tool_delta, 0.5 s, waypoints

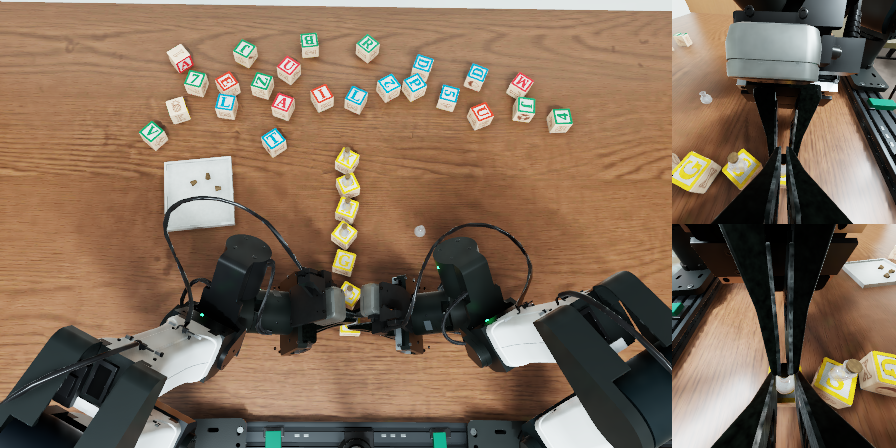R 43 834 151, -90 43 -2, -2 1 100, 17. L 28 806 151, 91 42 2, 5 -5 -100, 7. Camera 877, 2 94 34, 100 -2 0

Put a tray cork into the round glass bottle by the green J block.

R500500500500500500495 L498500501500500499497
